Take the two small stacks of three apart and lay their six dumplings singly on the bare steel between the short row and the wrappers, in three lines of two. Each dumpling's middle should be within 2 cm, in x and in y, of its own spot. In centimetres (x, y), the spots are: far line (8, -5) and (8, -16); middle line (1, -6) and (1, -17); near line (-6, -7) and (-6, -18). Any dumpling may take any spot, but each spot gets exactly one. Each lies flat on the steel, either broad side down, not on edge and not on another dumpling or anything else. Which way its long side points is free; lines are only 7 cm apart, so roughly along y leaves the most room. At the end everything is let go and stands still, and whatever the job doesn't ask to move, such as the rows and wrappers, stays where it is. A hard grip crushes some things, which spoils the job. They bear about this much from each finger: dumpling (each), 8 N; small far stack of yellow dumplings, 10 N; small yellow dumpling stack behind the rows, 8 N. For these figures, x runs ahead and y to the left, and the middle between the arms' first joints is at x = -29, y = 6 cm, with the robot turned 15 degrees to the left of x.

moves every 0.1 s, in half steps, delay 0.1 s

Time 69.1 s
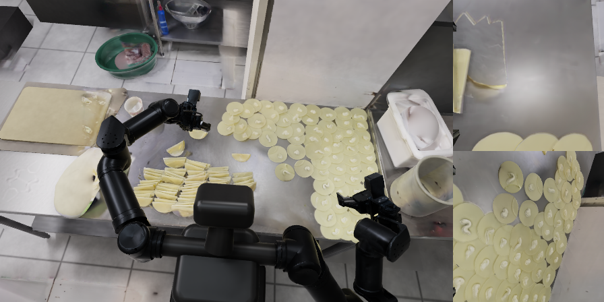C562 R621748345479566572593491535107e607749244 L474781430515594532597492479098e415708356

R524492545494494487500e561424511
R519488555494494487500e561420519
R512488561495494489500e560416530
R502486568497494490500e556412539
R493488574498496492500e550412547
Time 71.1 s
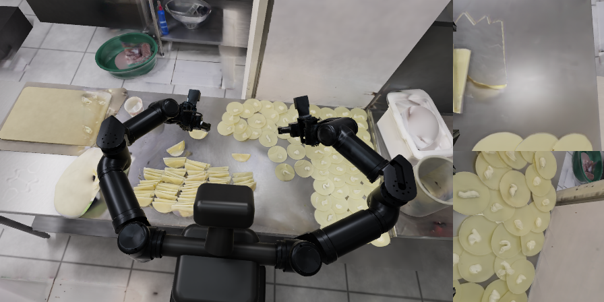C562 R573756416490580559598498520107e619696317 L474781430515594532597492479098e415708356

R390568498472514503500e434528580
R395568487471514501500e434532571
R399564477471514501500e434534561
R403558470471512499500e435534552
R412552464473510499500e438532546
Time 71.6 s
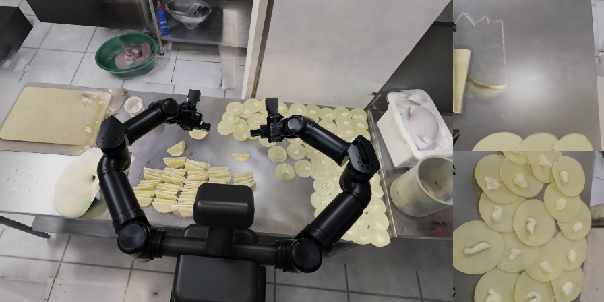C562 R548772413495592538600503505107e604702335 L474781430515594532597492479098e415708356

R417548460473508499500e442532538
R429542459475506498500e446530531
R436534463479504497500e453528525
R448526466481504497500e460524519
R457520470483504498500e467518515
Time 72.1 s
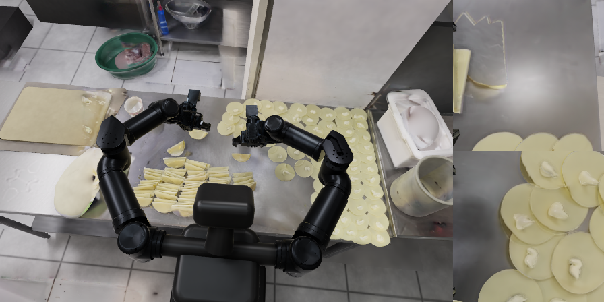C562 R530781404500598518600501498107e591709343 L474781430515594532597492479098e415708356

R470514479489502499500e477512508
R482508488e487508506
R492504494e494504502
R497500497
hold
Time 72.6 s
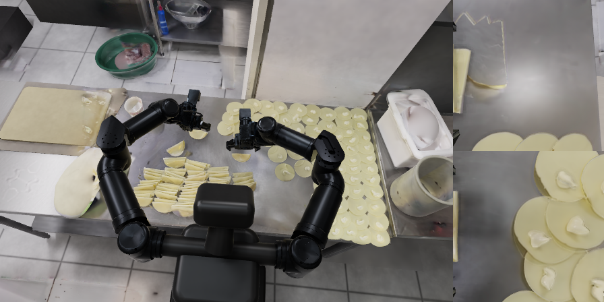C562 R525784400501599512600500497107e587711345 L474781430515594532597492479098e416708356

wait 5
R498512499498500501495 L500512500
R495524497498500501495 L500522500500502500500
R497532497498500501495 L498530499
R499532496 L497530497
R499530498 L499528498
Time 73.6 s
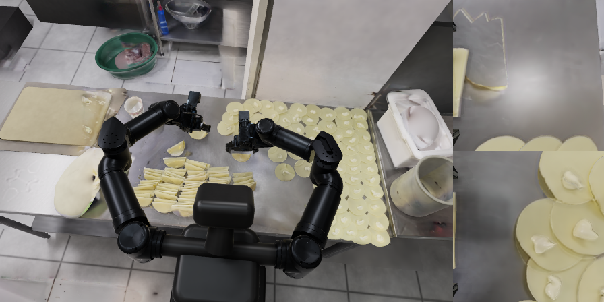C562 R524788399500599510600500497102e586713345 L473785430515594532597492478098e416709356

R499520498 L501520498
R502514499 L499512498
R502510501 L500510500
R502508501502502499495 L500506500500502500495
R501504502502502499495e499492502 L500504500500502500495
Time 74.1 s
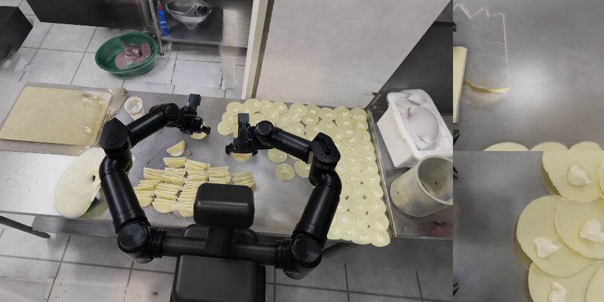C562 R523791399500599510600500497101e585715345 L473788430515594532597492477097e416711356

R502504499500500500494e499490502 L500502500500500500494
R502500501499498498494 L500500500500500500494
R500500500500498500494 L500500500500500500494
R501500502500500500494 L500500500500500500494
R502500501500500500494 L500500500500500500494
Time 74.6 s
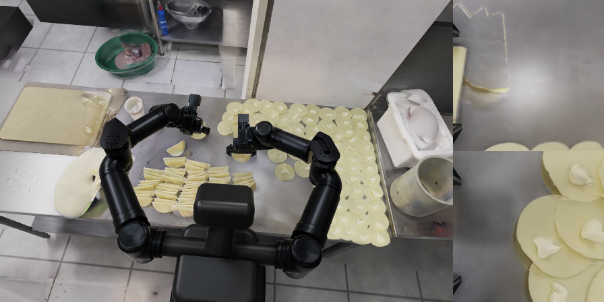C562 R523792399500599510600500497092e585714345 L473789430515594532597492477088e416711356

R502500501500500500494 L500500500500500500494
hold
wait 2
L500500500500500500507
R500490500 L500488500
R500476500 L500476500
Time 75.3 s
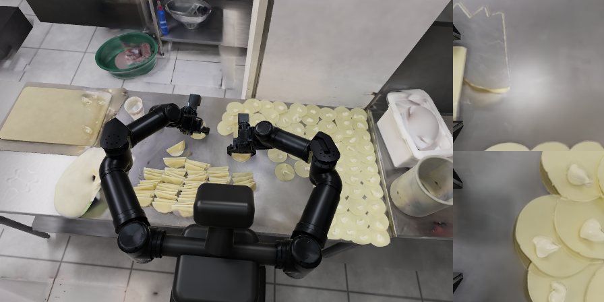C562 R523792399500599510600500497087e585713346 L473789430515594531597492477085e416711356

R501468502 L500468500
R499464502 L499464502
R498466501 L499464502
R498466501 L499464504
R498474501 L499474502
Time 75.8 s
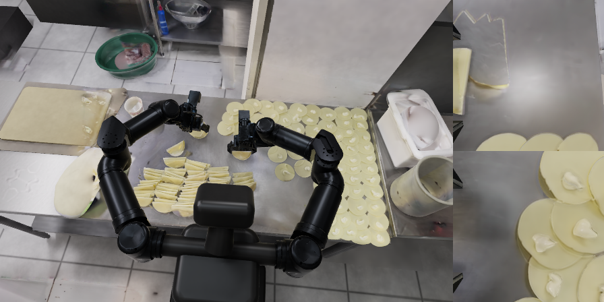C562 R524785399500600510600500497087e586711345 L474782429515594531597492477085e416708356

R499486502 L499486502
R500494500 L499494502
L501496502
L501496502
hold
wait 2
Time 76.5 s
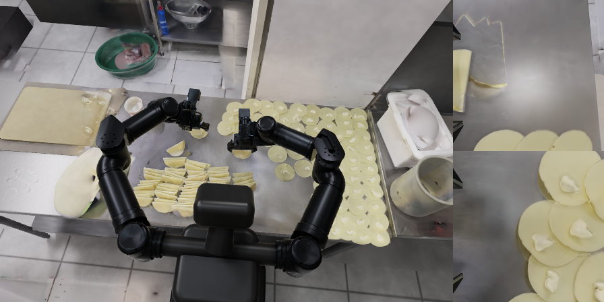C562 R524783399500599510600500497087e587709345 L473780430515594532597492477085e415707356

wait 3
R504500499e504500499
R521504494499502498500e516500491
R544506486e537502482
R568510476499504498500e558502470
R587512462499506498500e574502458
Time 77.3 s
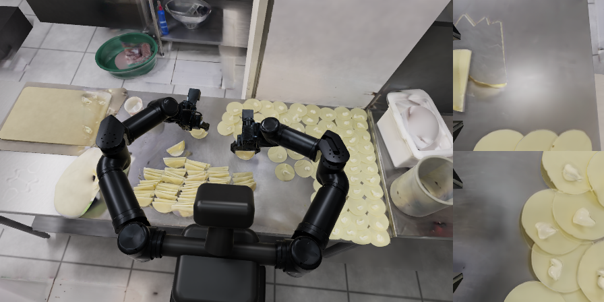C562 R529783397501599510600500496087e592709342 L474779430515594532597492477085e415707356

R600514448498508499500e585500444
R607514436497508497500e589500431
R612514423497508497500e591500416
R610510409498508499500e592500401
R607508397498510499500e587496386
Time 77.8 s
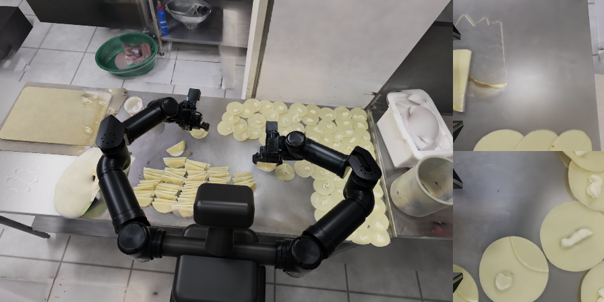C562 R554785382503600509600498490087e612709326 L474779430515594532597492477085e415707356

R596504387498510501500e579494376
R582500379498510501500e566492368
R568496374498510501500e555490363
R553492374500510500500e540490361
R540488380500510500500e526488363
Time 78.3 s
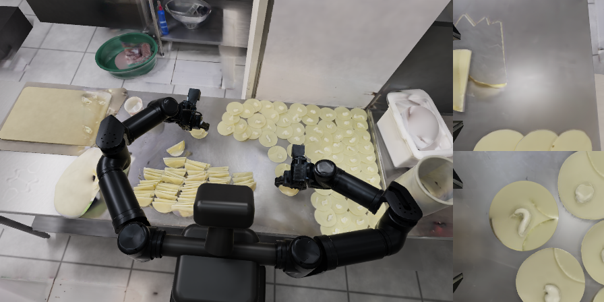C562 R574784354504600508598498482087e629707295 L474779430515594532597492477085e415707356

R525486386501510502500e513486370
R513486395502510501500e503486379
R502484408502508501500e494488392
R496484424502506501500e488490410
R495486441502506501500e487490427
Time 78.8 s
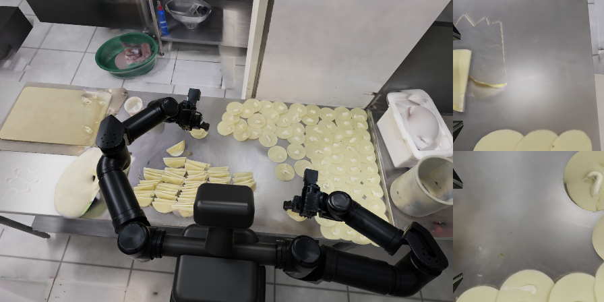C562 R579780328503599510597499475087e631704266 L474779430515594532597492477085e415707356

R494490456e488492447
R495494474e492496469
R499498490e497500488
hold
hold
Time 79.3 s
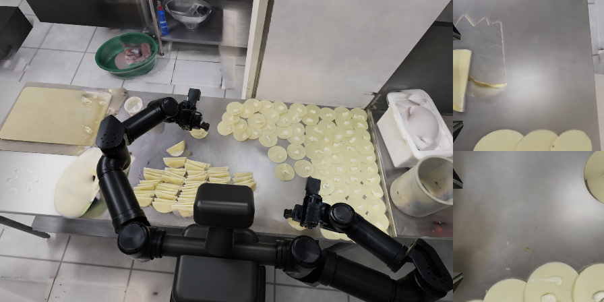C562 R578778320503599510596500473087e629703256 L474779430515594532597492477085e416707356

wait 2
L516500498e507502502
L564504491500494500500e530508511
L624510477499490498500e561518519
L668520447494490502500e587526522
L676526416487488506500e603530520
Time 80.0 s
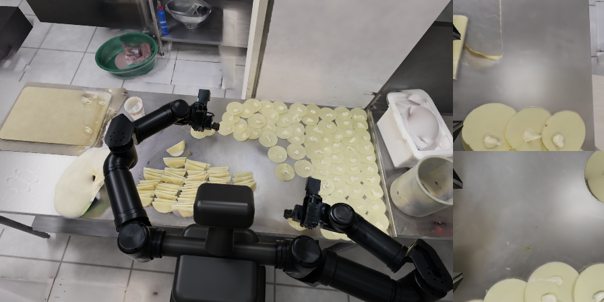C562 R578778320503599510596500473087e629703256 L489780427513594533598492484085e423709358

L670526391479486508500e605532513
L641526377476488511500e597530505
L606522387478490510500e579524500
L564514423486494508500e549516497
L524508467495498503500e520508499
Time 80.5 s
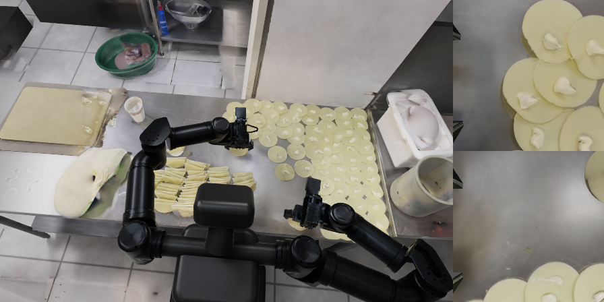C562 R578778320503599510596500473087e629703256 L522784402501598517600499497085e445715361

L506506492
L501504498
L499504498
L499504498
L499504498
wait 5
R500512500 L500504500
R500524500 L500510500
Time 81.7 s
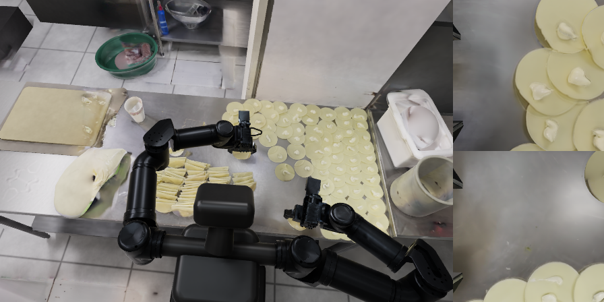C562 R578779321503599510596500473087e629703256 L524785400501599516600500497085e447716361

R497532497 L500512500
R497532497 L500512500
R497530497 L502510499
R497530497 L502512499
R497532497 L502512499
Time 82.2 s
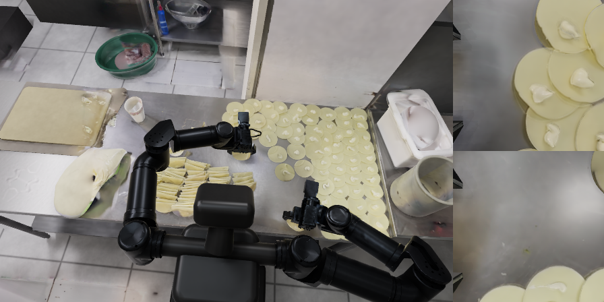C562 R578786321503599511596500473087e630703258 L524788400501599516600500498085e447717361

R497532497 L501512498
R497522497 L501510498
R497514497 L502510499
R498508499500500500510 L502506499500502500514
R498504499500500500510 L503502497498502501514
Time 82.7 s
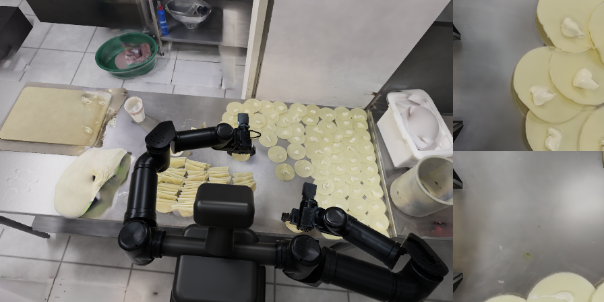C562 R578791321503599511596500473088e630704260 L524790400501599516600500498086e447718360

R497500497498500501508 L503500497500500500511
hold
hold
hold
hold
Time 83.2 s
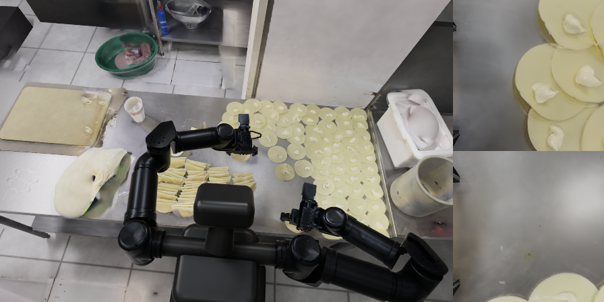C562 R578791320503599510596500473097e631704260 L524790400501599516600500497098e448718360

R500488500 L500488500
R500476500 L500476500
R501470504 L502466501e499474504
R501468504 L503464503e499474504
R501474504 L500470506
R501474504 L501472502
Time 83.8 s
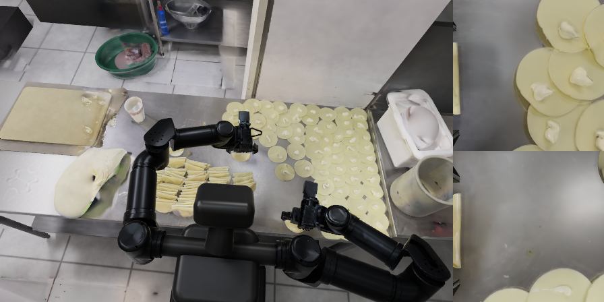C562 R578786320503600509596500473097e630704258 L524785400500599516600500497098e447714361

R501470502 L502468501
R501468502 L502464501
R501468504 L502464501
R501474504 L502468501
R501486504 L502482501
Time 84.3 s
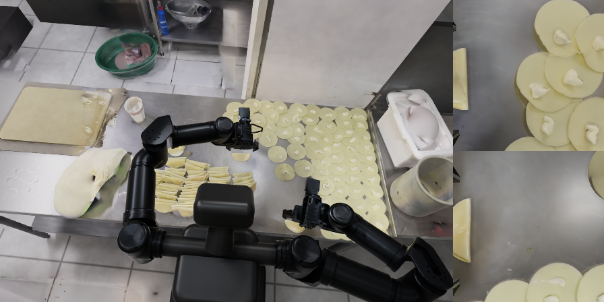C562 R578779320503600509596500473097e630703256 L524778400500599516600500497098e446712361

R501494502 L502492501
L502496501
L502496501
L502496499
L502496499
L502496499
hold
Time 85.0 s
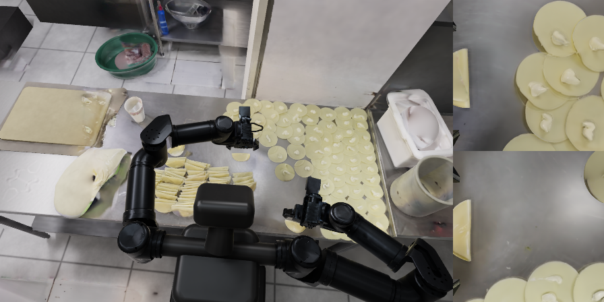C562 R578778320503599510596500473097e629703256 L524777400501599516600500497098e446711361

hold
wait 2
L500500508502502499500e502498499
L498500530507506496500e500498500
L495502557514510492500e498496501
L484504579518514491500e494494502
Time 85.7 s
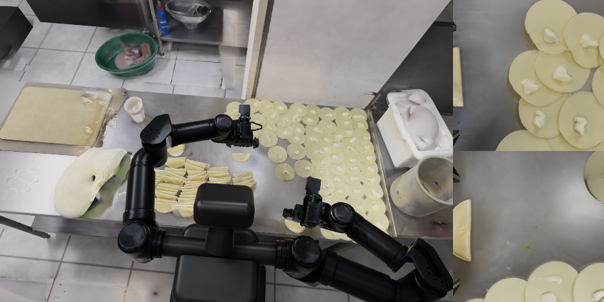C562 R578777320503599510596500473097e629703256 L525777404504598520600497494098e446710362

L466504592521520492500e492492500
L451506594519522495500e490490501
L431510589514522498500e490490501
L409516578507522504500e490490501
L388520563501520510500e490488501
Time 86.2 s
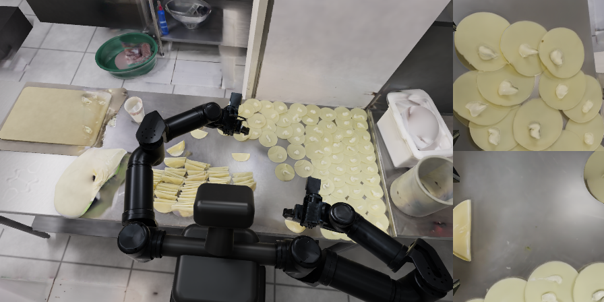C562 R578777320503599510596500473097e629703256 L514778425516593532596493472098e444708362

L375520544495516512500e488488501
L370518526489510513500e485490500
L373516511485504512500e490492501
L390512500484500510500e492492500
L412506495488498509500e492494500
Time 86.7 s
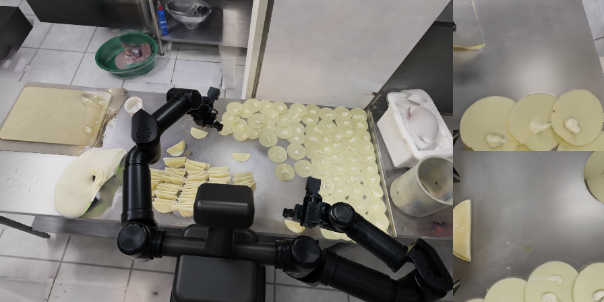C562 R578777320503599510596500473097e629703256 L485783432511597522592499461098e441706362

L447502494491498506500e496496499
L477502498e500500500
L494502502
hold
L501504496
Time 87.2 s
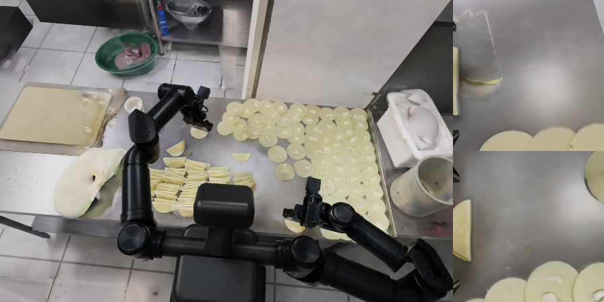C562 R578777320503599510596500473097e629703256 L475783432507598518593500462098e441705362

L501504496
L501504496
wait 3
R501502504e501500502
R504506515e504502515
R507510533500498500500e510506539
